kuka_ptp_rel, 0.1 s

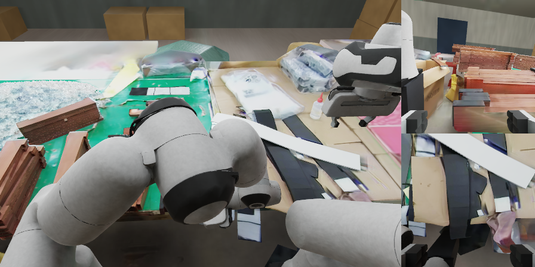R joints -9 -35 -16 -147 -10 111 25, 320 -470 366, -3 2 -100, 1 -100 -2, 78. L joints -85 43 20 -113 21 85 -119, 252 9 91, 10 96 -25, 99 -8 10, 76. Camera -218 24 800, 76 -5 -65, -6 -100 1

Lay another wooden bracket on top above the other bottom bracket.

L: PTP_REL {A1 0.10, A2 0.05, A3 -0.09, A4 0.10, A5 0.00, A6 -0.16, A7 0.02}
L: GRIP(78.0)
